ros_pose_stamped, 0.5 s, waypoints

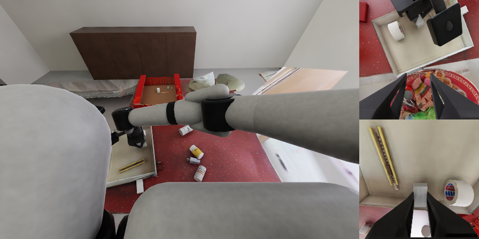R 399 248 59, 0 -1 -100, 94 35 0, 23. L 422 408 137, -7 -42 -91, -99 17 0, 45. Base. Camera 65 59 575, 69 0 -72, 0 -100 0
right_pose: {position: {x: 0.3991, y: 0.2475, z: 0.0590}, orientation: {x: 0.568, y: 0.823, z: -0.002, w: 0.003}}
right_gripper: {position: 0.0233}
left_pose: {position: {x: 0.4217, y: 0.4081, z: 0.1371}, orientation: {x: 0.629, y: -0.747, z: 0.139, w: 0.164}}
left_gripper: {position: 0.0450}
base: {forward: 0.0000, left: 0.0000, turn_left: 0.000}

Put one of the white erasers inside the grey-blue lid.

right_pose: {position: {x: 0.3981, y: 0.2475, z: 0.0268}, orientation: {x: 0.568, y: 0.823, z: -0.003, w: 0.000}}
right_gripper: {position: 0.0387}
left_pose: {position: {x: 0.4217, y: 0.4081, z: 0.1370}, orientation: {x: 0.629, y: -0.747, z: 0.140, w: 0.164}}
left_gripper: {position: 0.0463}
